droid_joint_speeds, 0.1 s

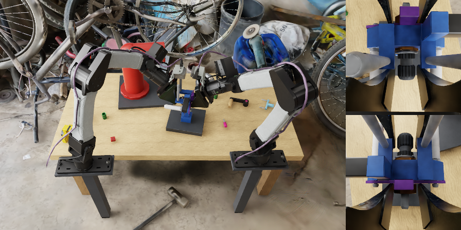R joints 27 79 35 1 -40 -30, 245 -97 547, 20 83 -52, 97 -25 -1, 41. L joints -40 111 77 -29 46 51, 264 -23 547, -21 -76 -62, -97 24 4, 36. Camera -578 26 1402, 66 -3 -75, -4 -100 0

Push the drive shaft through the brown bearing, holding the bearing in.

[-0.08, -0.03, 0.00, -0.09, -0.04, -0.06, 0.44, 0.04, -0.08, -0.19, 0.44, 0.12, -0.06, 0.51]
